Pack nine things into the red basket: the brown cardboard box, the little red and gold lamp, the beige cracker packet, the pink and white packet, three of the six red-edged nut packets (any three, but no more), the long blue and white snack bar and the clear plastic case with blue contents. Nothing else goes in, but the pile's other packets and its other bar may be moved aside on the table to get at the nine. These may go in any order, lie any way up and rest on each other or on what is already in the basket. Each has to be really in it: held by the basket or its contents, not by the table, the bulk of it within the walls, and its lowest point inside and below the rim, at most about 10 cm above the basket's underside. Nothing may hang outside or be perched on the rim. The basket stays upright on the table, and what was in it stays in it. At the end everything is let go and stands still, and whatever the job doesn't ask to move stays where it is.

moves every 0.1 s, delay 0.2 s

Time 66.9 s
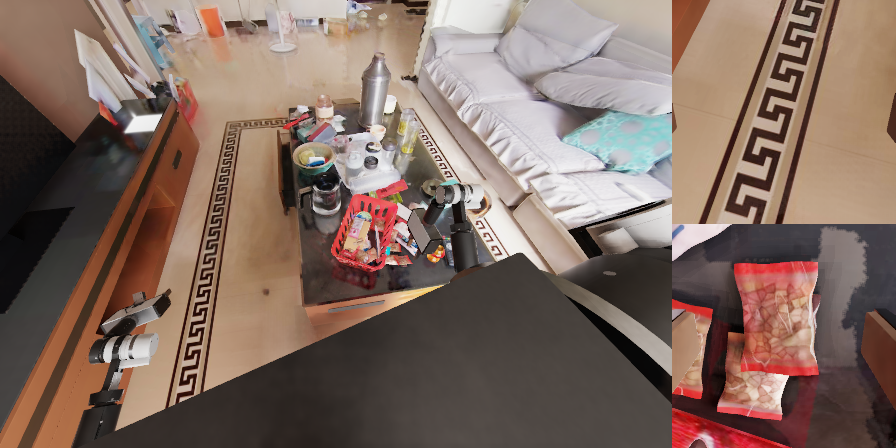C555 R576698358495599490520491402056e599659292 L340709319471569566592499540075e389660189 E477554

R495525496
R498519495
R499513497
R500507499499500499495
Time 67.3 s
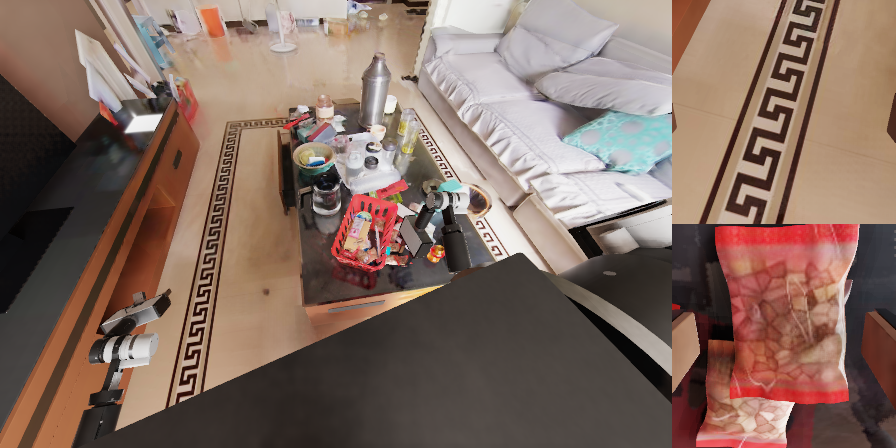C555 R572710357491598483521485403056e597659292 L340709319471569567592499540075e389660189 E477554

R500502499499500499495
R500500500500501500489
R500500500500501500489
R500500500500500500489
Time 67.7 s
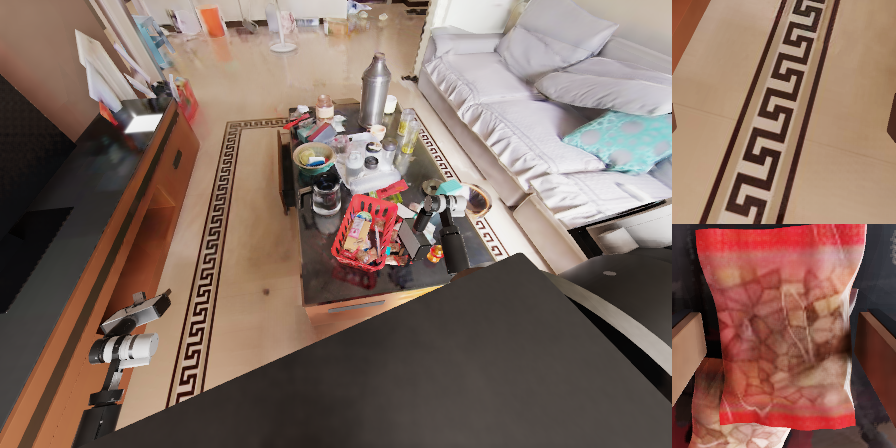C555 R572713356492598482521484404048e597659291 L340709319471569566592499540075e389660189 E477554

R500500500500500500495
R500500500500500500495
R499500500500500500495
R499500500500500500505
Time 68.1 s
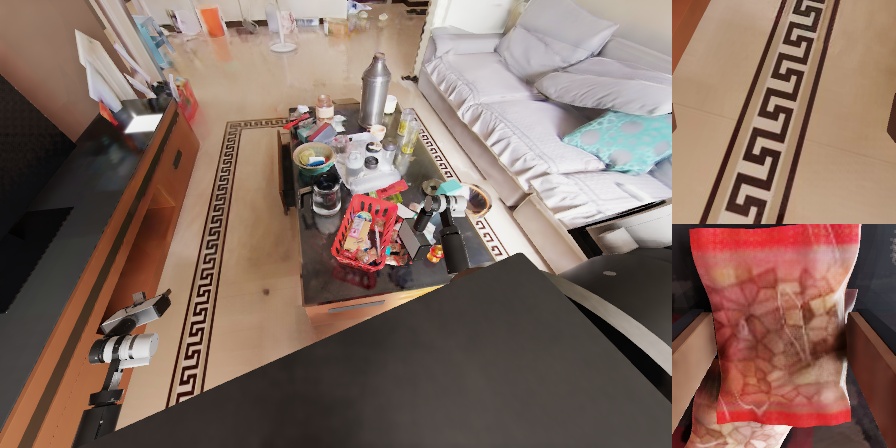C555 R572713356492598482521484404044e597659291 L340709319471569566592499540075e389660189 E477554

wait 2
R500489500
R500478500
R500466502502495500500
R501457502503490500500
R497449508505483500500
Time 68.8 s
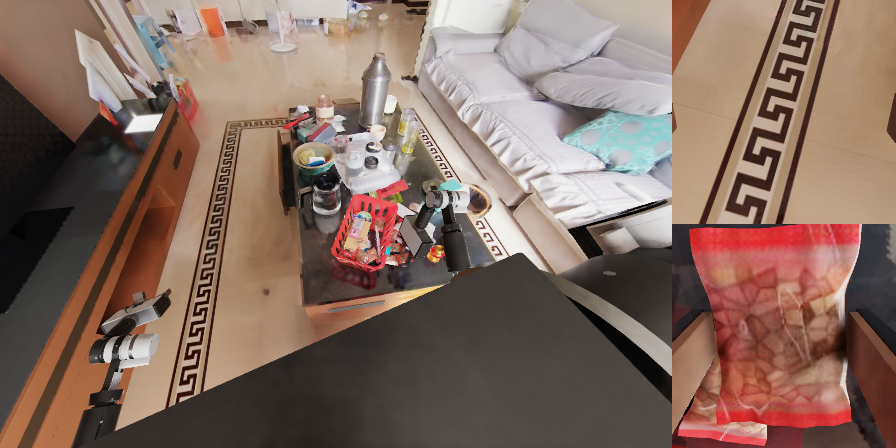C555 R571705356492598482523484404044e597659293 L340709319471569566592499540075e389660189 E477554

R493442515506478500500
R486453532507476500500
R479464546508474499500
R474480552506477499500
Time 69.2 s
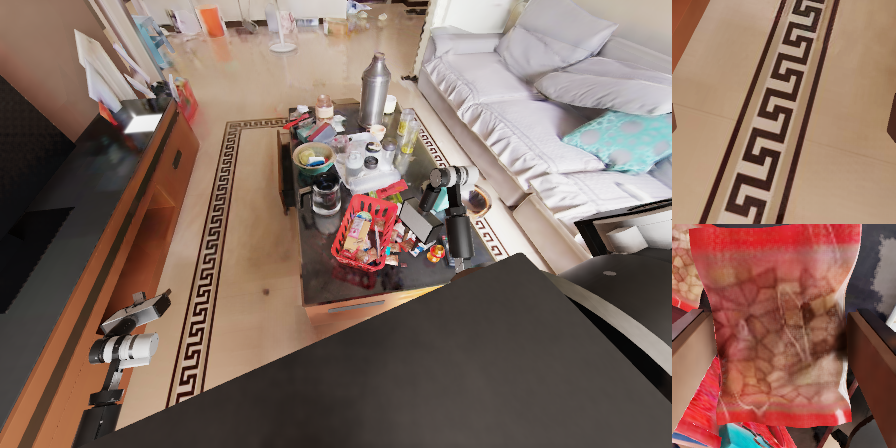C555 R569683361497599487549490413044e598655307 L340709319471569567592499540075e389660189 E477554

R472494557505480500500
R473508554505479500500
R474519552506477499500
R482534535506477499500
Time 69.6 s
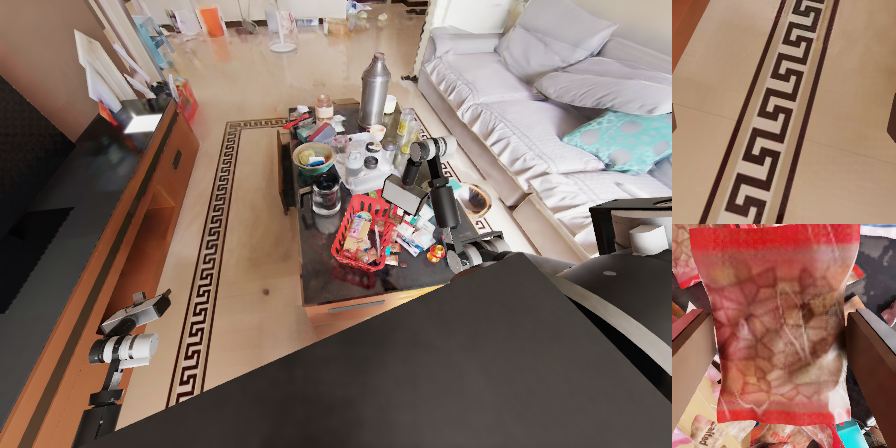C555 R558677384500600496577497436044e594648326 L340709319471569567592499540075e389660189 E477554

R490547519505477499500
R497543506502486499500
R501533499501496500500
R501524499e499506490
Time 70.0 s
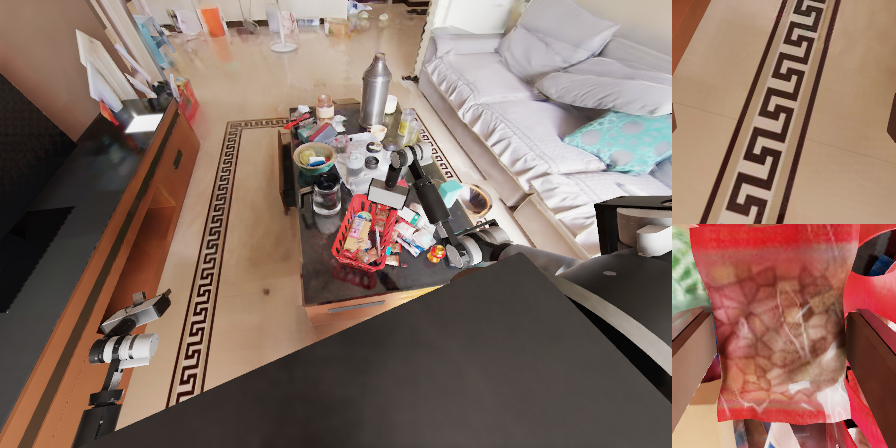C555 R551692398501600505594501465044e594646329 L340709319471569567592499540075e389660189 E477554

R501517498e496504493
R500508499
R500502499
hold
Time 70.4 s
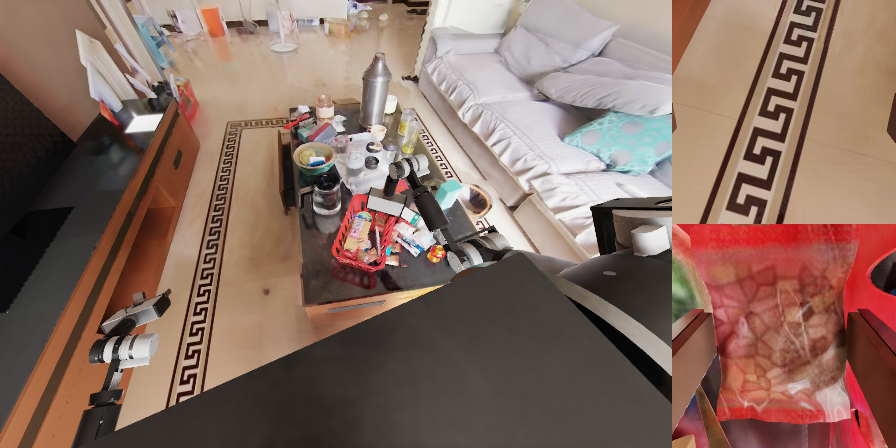C555 R551701398501600506594501467044e595648326 L340709319471569567592499540075e389660189 E477554

hold
R500501500500500500514
R500501500500500500508
hold
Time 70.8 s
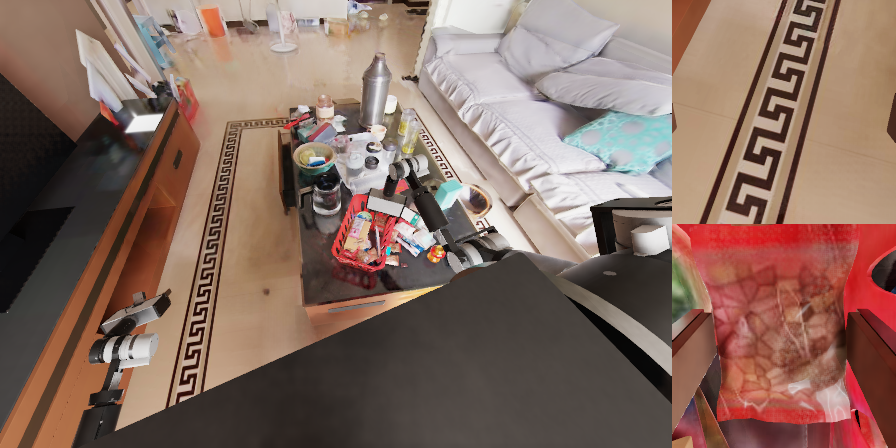C555 R551702398501600506594501467048e595648326 L340709319471569567592499540075e389660189 E477554

hold
hold
hold
hold
